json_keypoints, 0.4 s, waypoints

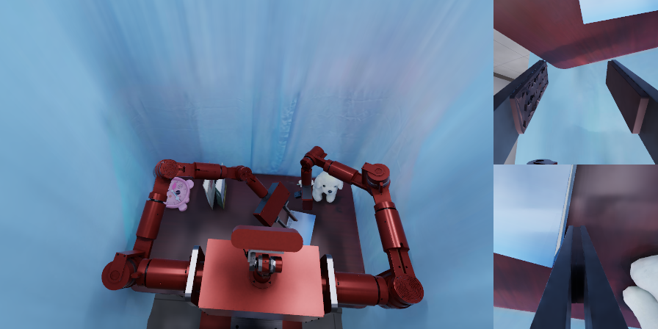R 406 -224 66, -16 -19 -97, 99 -5 -16, 0. L 260 -127 200, -33 -65 -68, 89 -46 1, 47. Camera -140 38 1222, 55 3 -83, 7 -100 1
{"right": {"points": [425.2, -201.9, 182.1, 396.0, -223.7, 67.3, 415.7, -224.6, 64.2]}, "left": {"points": [300.3, -48.6, 281.7, 289.9, -142.4, 200.5, 231.0, -111.7, 199.7]}}

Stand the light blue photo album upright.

{"right": {"points": [425.2, -202.2, 182.2, 396.0, -223.8, 67.3, 415.8, -224.6, 64.2]}, "left": {"points": [256.2, -97.3, 239.8, 252.3, -185.8, 152.5, 197.1, -193.5, 187.6]}}
